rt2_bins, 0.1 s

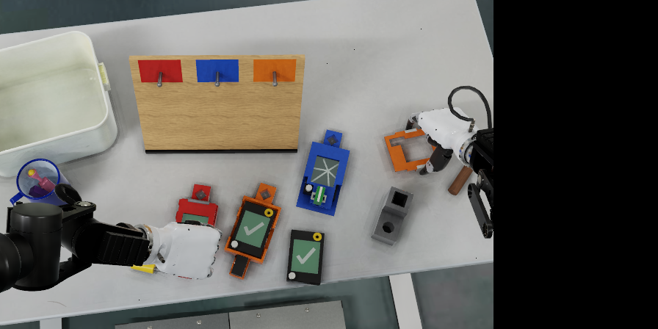R 509 -342 11, -9 58 -81, 99 15 0, 75, tips -69 103 178, -72 194 188, -67 123 143, -86 121 132, -107 126 124. L 325 86 60, 4 18 -98, -23 -96 -18, 23, tips 30 115 191, 33 175 200, 40 128 150, 61 130 141, 81 136 135. Camera 92 -1 1117, 35 -3 -94, -8 -100 0

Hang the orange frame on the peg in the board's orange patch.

0 128 128 128 127 128 128 86 128 128 128 128 128 128 128 128 128 128 128 128 128 128 128 128 128 128 128 128 128 173 128 128 128 128 128 128 128 128 128 128 128 128 128 128 128
